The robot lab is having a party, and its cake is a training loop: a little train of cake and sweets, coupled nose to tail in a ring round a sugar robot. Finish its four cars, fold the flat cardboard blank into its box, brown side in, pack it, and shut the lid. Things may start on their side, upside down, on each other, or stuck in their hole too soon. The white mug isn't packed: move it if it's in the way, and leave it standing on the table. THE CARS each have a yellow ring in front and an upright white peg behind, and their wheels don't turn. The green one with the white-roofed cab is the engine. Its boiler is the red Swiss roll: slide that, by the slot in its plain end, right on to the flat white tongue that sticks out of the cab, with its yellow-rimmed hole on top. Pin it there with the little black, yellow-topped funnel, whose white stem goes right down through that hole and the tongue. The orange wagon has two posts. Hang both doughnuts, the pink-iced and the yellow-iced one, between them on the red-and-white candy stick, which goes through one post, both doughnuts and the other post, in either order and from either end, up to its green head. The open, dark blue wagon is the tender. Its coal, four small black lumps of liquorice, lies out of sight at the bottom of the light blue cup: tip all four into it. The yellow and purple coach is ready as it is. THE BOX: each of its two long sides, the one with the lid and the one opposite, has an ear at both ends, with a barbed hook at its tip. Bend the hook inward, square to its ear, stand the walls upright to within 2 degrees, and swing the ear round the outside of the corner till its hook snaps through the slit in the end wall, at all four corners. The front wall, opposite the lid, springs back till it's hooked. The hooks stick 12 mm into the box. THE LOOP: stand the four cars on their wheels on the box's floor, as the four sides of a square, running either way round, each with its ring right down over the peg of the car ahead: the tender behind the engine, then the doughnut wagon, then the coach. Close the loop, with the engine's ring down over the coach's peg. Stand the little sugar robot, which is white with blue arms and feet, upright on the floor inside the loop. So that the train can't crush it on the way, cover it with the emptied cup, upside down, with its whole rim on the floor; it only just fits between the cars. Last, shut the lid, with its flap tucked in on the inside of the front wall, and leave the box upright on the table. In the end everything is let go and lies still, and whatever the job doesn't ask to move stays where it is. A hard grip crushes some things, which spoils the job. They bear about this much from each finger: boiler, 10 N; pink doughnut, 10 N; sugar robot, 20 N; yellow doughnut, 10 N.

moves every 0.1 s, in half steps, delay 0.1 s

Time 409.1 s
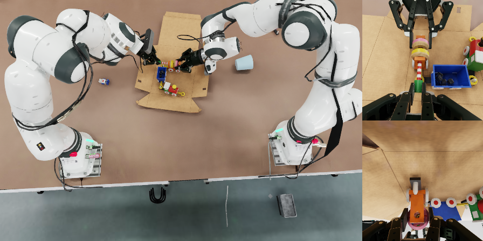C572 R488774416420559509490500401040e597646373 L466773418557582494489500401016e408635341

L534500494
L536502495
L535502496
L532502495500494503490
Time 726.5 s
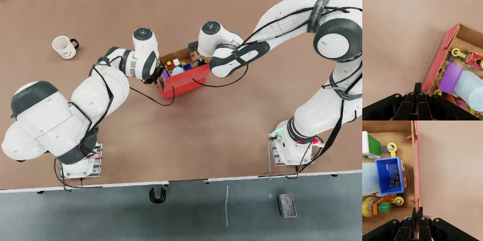C572 R525768395500600499593500536006e607627354 L463763382500600497573502568000e421635289

R499502493 L506532508507496499500
R499502493 L509526508507496499500
R499502493 L511518507506498498500
R499502493 L512512506506498498500
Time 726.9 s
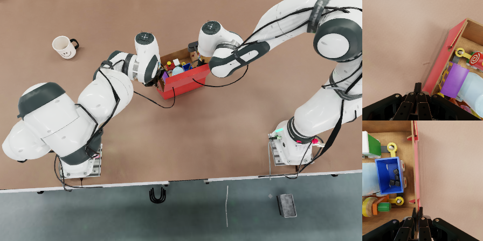C572 R525768395500600499593500536006e607627354 L463767381499600498573502569000e423637289

R499502493 L514508505506498498500
R499502493 L515506503506496498500
R499502493 L512506503506496498500
R499502493 L509506505506496498500
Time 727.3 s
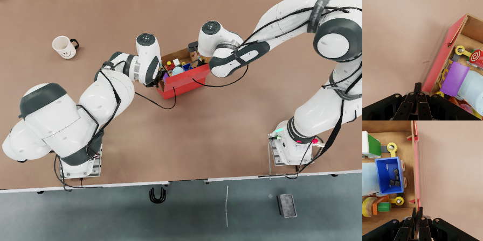C572 R525768395500600499593500536006e607627354 L464767380499600498573502568000e424637289

R499502493 L508506507506496498500
R499502493 L506506508506496498500
R499502493 L505506506506496498500
R499502493 L505506506506496498500
R499502493 L505506506506498501500
